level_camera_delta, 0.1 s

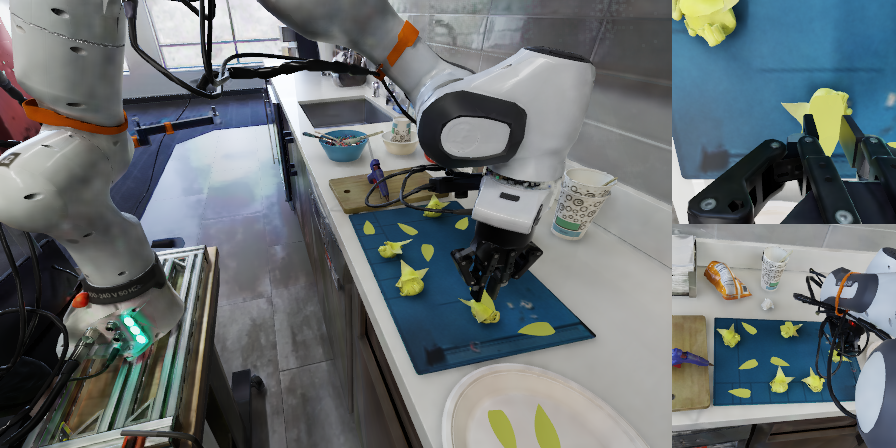R 225 393 383, -2 100 0, 99 2 16, 24. Camera 451, -2 55 83, 100 4 0

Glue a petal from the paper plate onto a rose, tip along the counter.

R505512498501499499476
